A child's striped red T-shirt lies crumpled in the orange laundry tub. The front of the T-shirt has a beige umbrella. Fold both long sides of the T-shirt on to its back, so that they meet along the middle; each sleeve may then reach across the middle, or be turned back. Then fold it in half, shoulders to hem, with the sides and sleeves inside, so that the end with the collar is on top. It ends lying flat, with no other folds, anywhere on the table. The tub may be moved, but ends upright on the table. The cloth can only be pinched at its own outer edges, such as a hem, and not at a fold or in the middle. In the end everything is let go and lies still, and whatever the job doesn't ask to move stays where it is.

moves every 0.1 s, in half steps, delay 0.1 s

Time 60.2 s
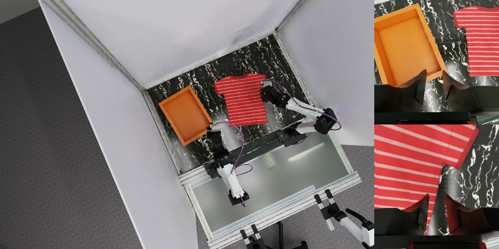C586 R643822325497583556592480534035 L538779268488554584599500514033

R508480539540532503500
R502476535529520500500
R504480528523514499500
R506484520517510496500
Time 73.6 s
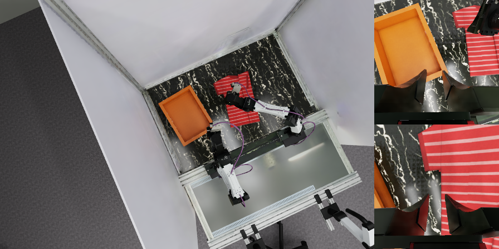C586 R573818319472578557596522517035 L538779268488554584599500514033

R502510498
R502510498
R502510498
R502510498
R502508498
R502508498
R502508498
R502508498
R502508498
R502508498
R500508498
R500504498
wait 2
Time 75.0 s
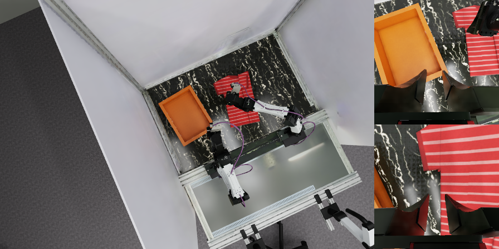C586 R573819319473578556596521517035 L538779268488554584599500514033

hold
R500496500
R499504512
R500512527
R500534529
R497554530
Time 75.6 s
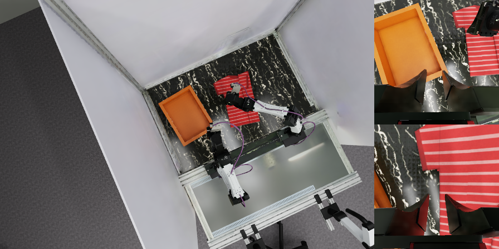C586 R574821320474579556597519518035 L538779268488554584599500514033

R494562525
R493566515
R490542510501500506500
R487516512502500509500
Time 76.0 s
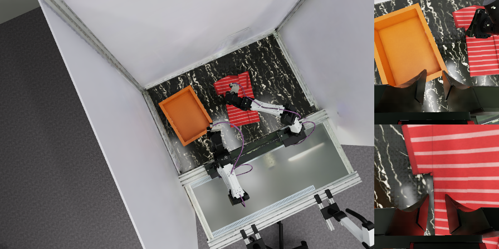C586 R575830322476579556597517517035 L538779268488554584599500514033

R490506510503500507500
R494508509
R496508507
R496508507
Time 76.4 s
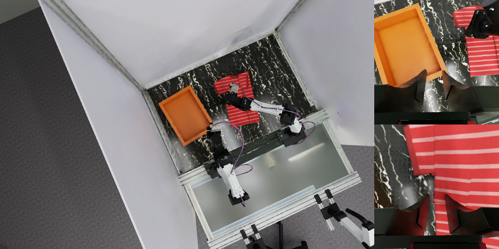C586 R574830322474578556596519518035 L538779268488554584599500514033

R499508506
R501508504
R503508503498500500465
R505508503498500500465
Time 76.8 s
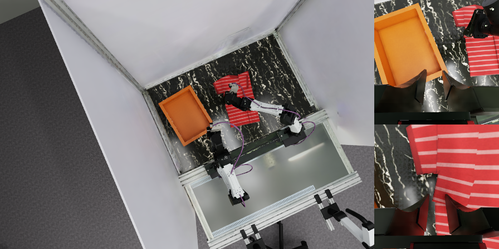C586 R573830323472577557596521518030 L538779268488554584599500514033

R506508501498500498476
R508504502498500498488
R507504495499500496488
R506504493499500496488
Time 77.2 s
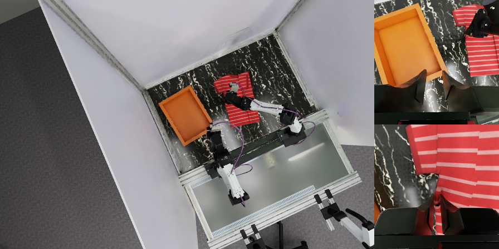C586 R573831324472577557596522518013 L538779268488554584599500514033

R506504493
R505504495
R505504495
R505504495
R505504495
R505504495
R505502497
R503502497
R506488499
R508472500
R518438502
R524404501
R536366506501500504490
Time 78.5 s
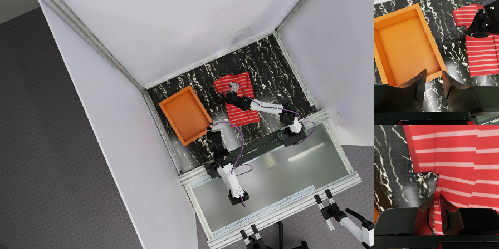C586 R574831323474579556597519517013 L538779268488554584599500514033

R538332512502500511490
R541304526505500524490
R544296532506500530490
R558316533506500536490
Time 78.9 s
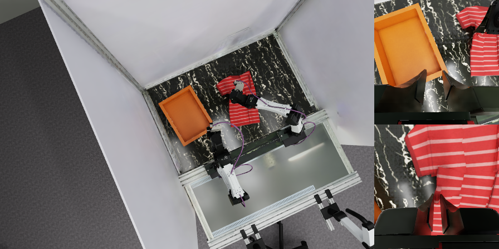C586 R584815323477582553597516516013 L538779268488554584599500514033

R572342528504500536490
R585396525502498539490
R582428526502498546490
R562476526502496558490
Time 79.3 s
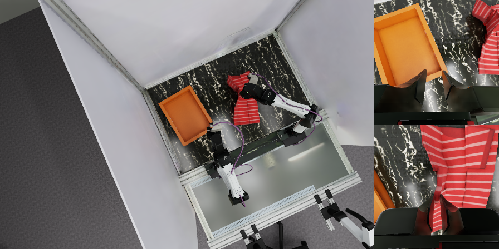C586 R602804326473582551596524513013 L538779268488554584599500514033

R532500530505496569490
R489518530509494582490
R458522532511494590490
R435494535516496587490
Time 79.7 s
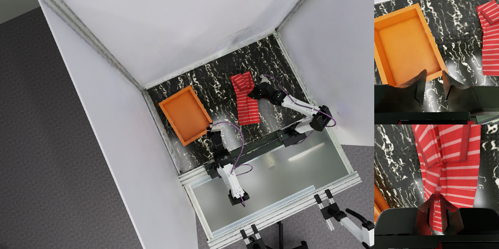C586 R614817325462581545592539507013 L538779268488554584599500514033

R432470532517496580490
R441454528516496557490
R449446528515498544490
R457438527515498534490
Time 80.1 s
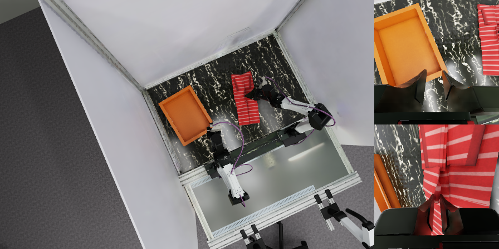C586 R610824326443569545580560508012 L538779268488554584599500514033

R468440526514500528490
R470442524515500526490
R474446523513502523490
R477448522514500521490
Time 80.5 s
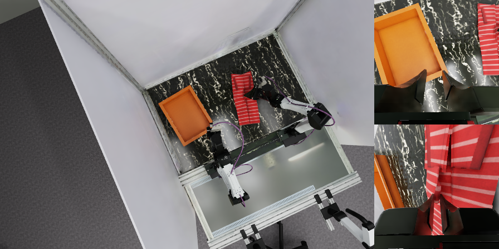C586 R609822327440566546577563509012 L538779268488554584599500514033

R480454518512500519490
R484462515511500515490
R489468512508500510490
R494476509507500506490
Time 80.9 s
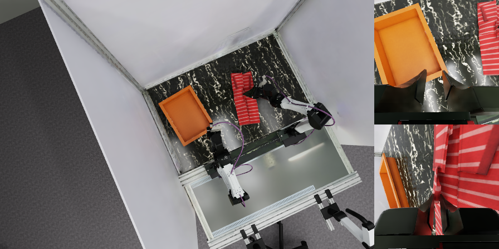C586 R606819329436561547572568510012 L538779268488554584599500514033

R497482505
R499490504
R500496502
hold
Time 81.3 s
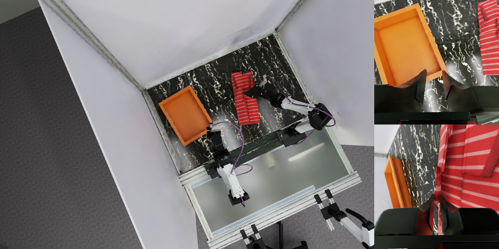C586 R606816329435558549571570512012 L538779268488554584599500514033

hold
hold
hold
hold
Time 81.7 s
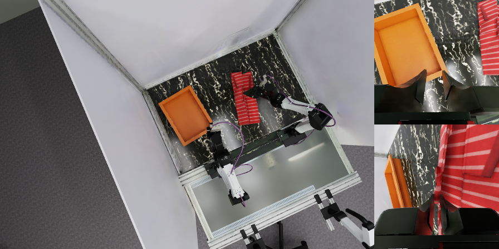C586 R606816329435558549571570512012 L538779268488554584599500514033

hold
hold
hold
hold
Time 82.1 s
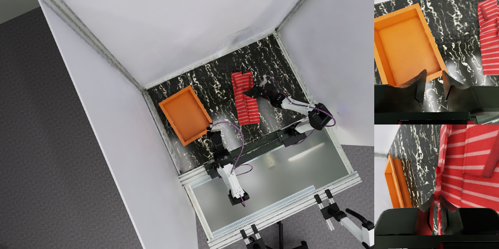C586 R606816329435558549571570512012 L538779268488554584599500514033

hold
hold
hold
hold
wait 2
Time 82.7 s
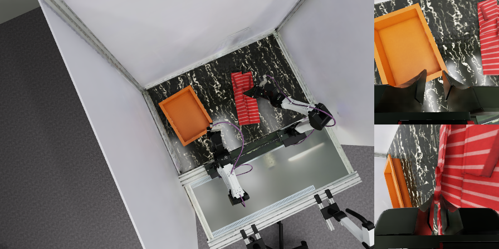C586 R606816329435558548571570512012 L538779268488554584599500514033

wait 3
R500500500500500500528
R500500500500500500528
R500500500500500500526
hold
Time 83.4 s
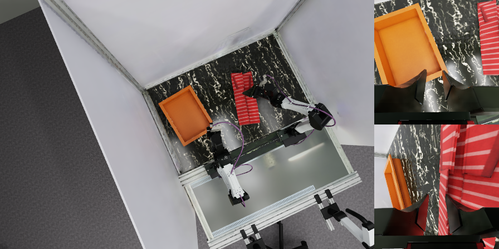C586 R606816329435558548571570512038 L538779268488554584599500514033

hold
hold
hold
R510494494
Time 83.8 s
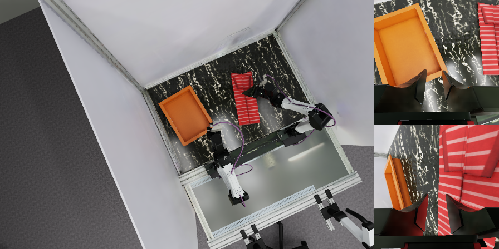C586 R606816330435558548571570512039 L538779268488554584599500514033

R519486486
R533474489506494491500
R547470492512486482500
R550488515520472464490
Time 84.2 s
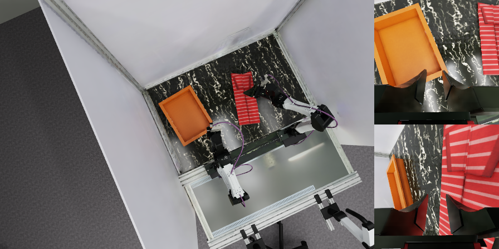C586 R607812329434556550571569515039 L538779268488554584599500514033

R541504536526458448490
R529512555532444439492
R524526560533434434500
R531548554528428428500
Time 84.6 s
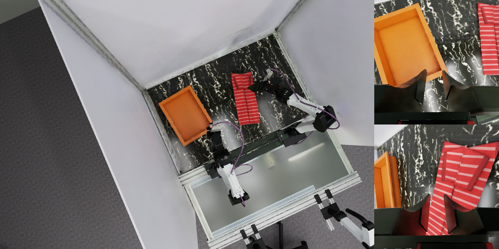C586 R611804341438560551578547540030 L538779268488554584599500514033

R534558550526426428500
R534554549525420432500
R534548550524418436500
R532546552524414440500
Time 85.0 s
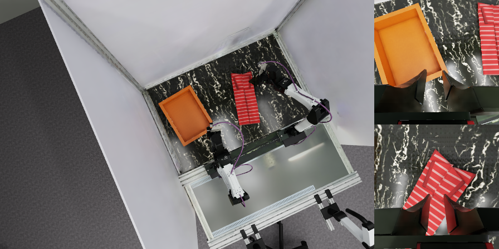C586 R614806352443569544573517567030 L538779268488554584599500514033

R532546552523412442500
R530554548520408445500
R529562543517406449500
R527574537514408454500
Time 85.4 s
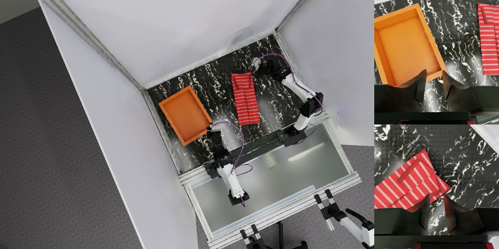C586 R617806365447576536543488589030 L538779268488554584599500514033

R526584530511408457500
R522580513505422466500
R516570503501436476500
R509552486495458485500
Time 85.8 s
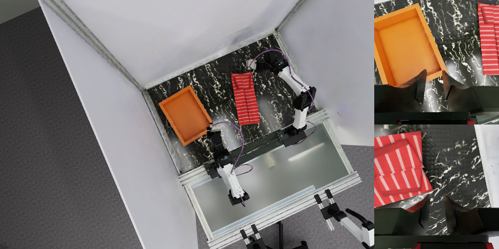C586 R620814375451584525500471596030 L538779268488554584599500514033

R502538480492474492500
R500530480488486497500
R498530479488492499500
R498532479485494501500
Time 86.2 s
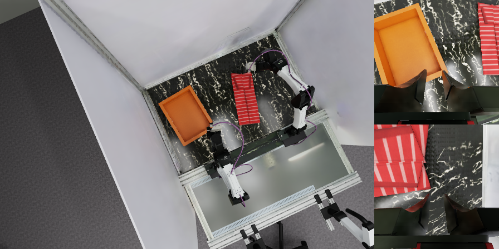C586 R621814375452585523490469594030 L538779268488554584599500514033

R498534479485496501500
R500534482486498499500
R501528486488500499500
R502516490492500498500
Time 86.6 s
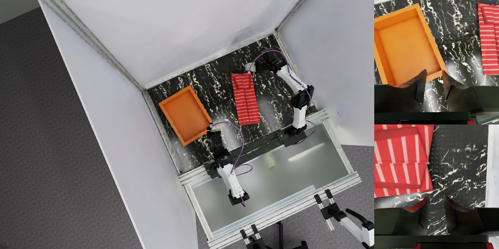C586 R620817374451586518488473595030 L538779268488554584599500514033

R501502496
R500494500
R499492504
R499492504
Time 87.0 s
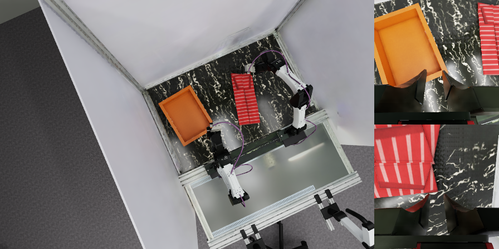C586 R621819372452586515487476596030 L538779268488554584599500514033

R499492504
R499492504
R499492504
R499494504
R502496502
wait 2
R489506506502504500500
R477514511502506500500
R473540512502506500500
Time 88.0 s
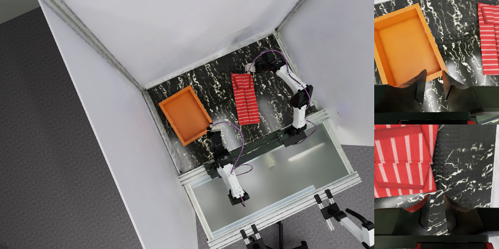C586 R620819373452586516488475596030 L538779268488554584599500514033

R471566510
R483586504
R486592497
R489572495
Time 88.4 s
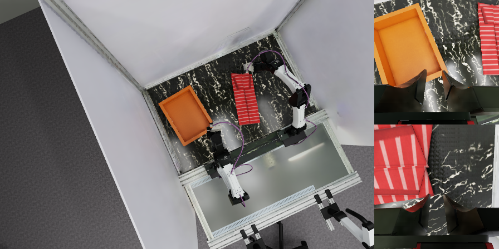C586 R619824375451585518490474596030 L538779268488554584599500514033

R486548497
R486530497
R487524493
R490526490
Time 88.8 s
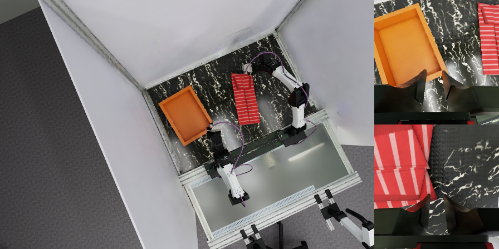C586 R619828376451585519491474596030 L538779268488554584599500514033

R490526488
R492524488
R493516492
R499516494497500497470
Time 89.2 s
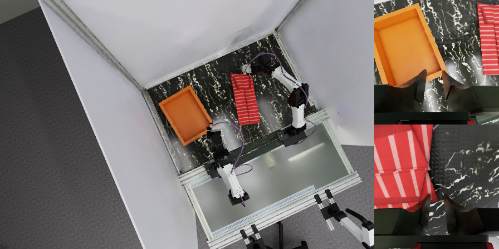C586 R618829376452585520491473596030 L538779268488554584599500514033

R499516494496500499470
R499514494496500499481
R505512495496500499487
R508510493495500497487
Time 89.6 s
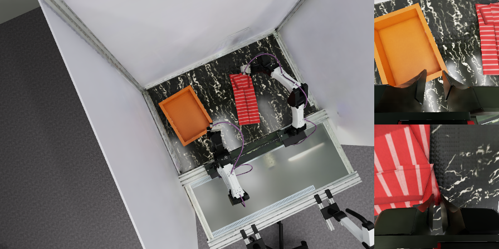C586 R617830375451585520491472596014 L538779268488554584599500514033

R508510493495500497487
R508510493
R508508493
R508508493
R506508493
R505508495
R505508495
R505508495
R505506495
R506490493
R506470491498500500490
R509426479500500498490
R508382471504500501490
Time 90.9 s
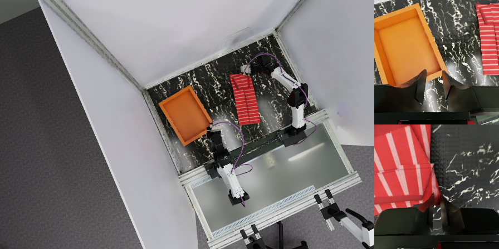C586 R617830375452586519491474596014 L538779268488554584599500514033

R511340451510498502490
R505298440517498506490
R501274422528498510490
R502276406532498511490
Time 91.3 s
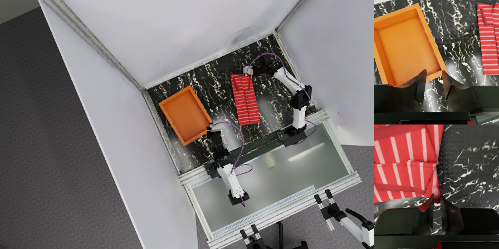C586 R619816366454587517489475596013 L538779268488554584599500514033

R512310388533498509490
R516338381531500509490
R522368372533502509490
R521382369536504512490
